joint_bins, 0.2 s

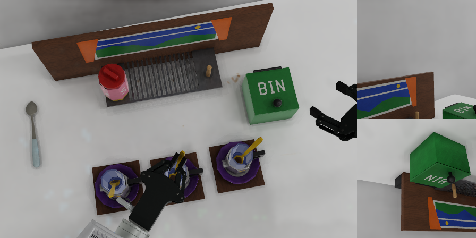R joints 8 54 25 100 -114 -29 -183, 377 -247 210, 76 49 -42, -54 84 0, 61. L joints -6 -110 -20 -54 -42 -56 191, 335 24 128, 76 -65 -3, -65 -76 0, 8. Camera 174 51 929, 29 -5 -96, -16 -99 0

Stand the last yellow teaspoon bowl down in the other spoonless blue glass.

128 128 128 128 128 128 128 250 126 127 129 133 129 125 126 76
